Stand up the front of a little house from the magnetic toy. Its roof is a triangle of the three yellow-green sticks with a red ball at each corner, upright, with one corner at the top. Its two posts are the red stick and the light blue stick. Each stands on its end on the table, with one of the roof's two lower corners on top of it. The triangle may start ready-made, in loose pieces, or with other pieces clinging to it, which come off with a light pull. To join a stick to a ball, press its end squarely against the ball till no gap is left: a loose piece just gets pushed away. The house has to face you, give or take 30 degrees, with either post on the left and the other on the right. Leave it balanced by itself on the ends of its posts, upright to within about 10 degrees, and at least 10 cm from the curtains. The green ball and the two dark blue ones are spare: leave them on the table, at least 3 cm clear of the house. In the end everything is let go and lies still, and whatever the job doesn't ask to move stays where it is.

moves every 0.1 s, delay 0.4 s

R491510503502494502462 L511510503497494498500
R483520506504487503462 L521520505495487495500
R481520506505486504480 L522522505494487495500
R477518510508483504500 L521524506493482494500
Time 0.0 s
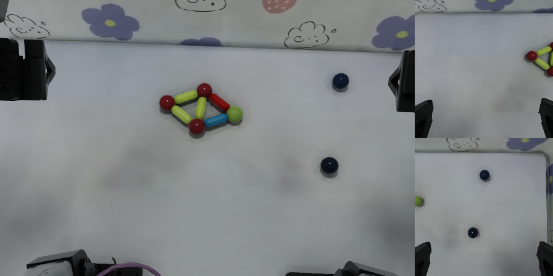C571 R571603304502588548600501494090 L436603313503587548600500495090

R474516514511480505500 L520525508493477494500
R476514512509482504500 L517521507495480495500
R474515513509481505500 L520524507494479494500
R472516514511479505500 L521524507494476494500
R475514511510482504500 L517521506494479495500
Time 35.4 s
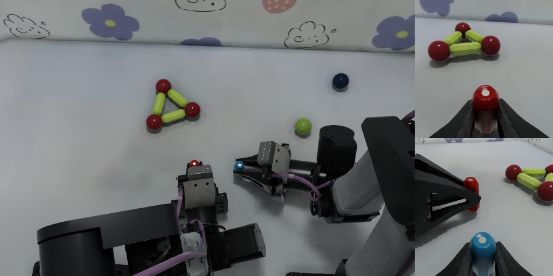C571 R512671294406526523524499597018 L492671297489527596599499512018

R500506497 L501503500
R500507497 L501503500
R501507497 L500503500
R501506497 L500502499
R501504499
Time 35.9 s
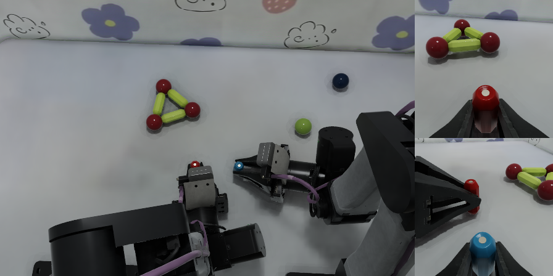C571 R512671294406526523524498597018 L492673297489527596599498512018

R501503499
R501503500
R501503500
R501503500
R501503500
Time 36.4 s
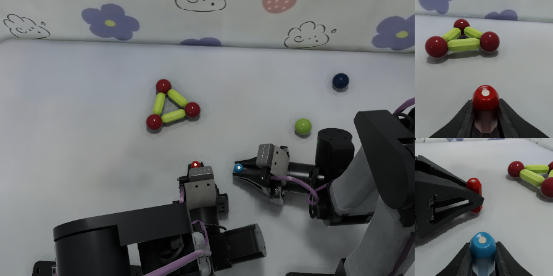C571 R512672293406526523523499597018 L492673297489527596599498512018

R501503500
R501503500
R501502500
R501503500
R501502500
R500502500
hold
R500501500500500499527 L500501500499500500527
R500501499500500499527 L500501500499500500527
R500500499500499500522 L500501500499500500522
R499495501503498501500
R498494502504498502500
R498493502504498502500
R503490502504498502500 L502491488
R508488500504499502500 L504484475
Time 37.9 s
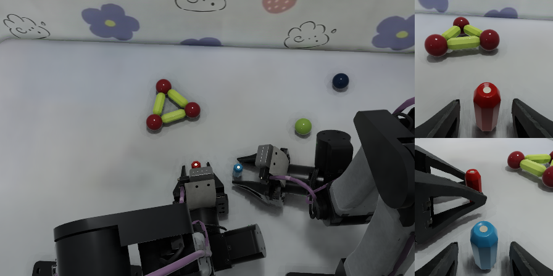C571 R512675293407530523525503597043 L492673297489528595599499512043

R513485499503499502500 L499470477499504501512
R516486497 L485457485498506502512
R510490494 L476464496498503503507
R509493492498497502500 L477471508497506505500
R509493490497497502500 L477479517496509508500
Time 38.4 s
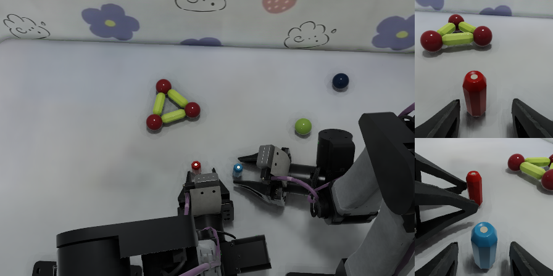C571 R514673293407529524525499597043 L497671290494529595600497507049

R510491493498498502500 L476481519496510507500
R510488490 L490479519495516504500
R510488486497499502500 L498484519494522504500
R511486480497501501500 L493490520490525507500
R510484476497502500500 L494492521489527507500
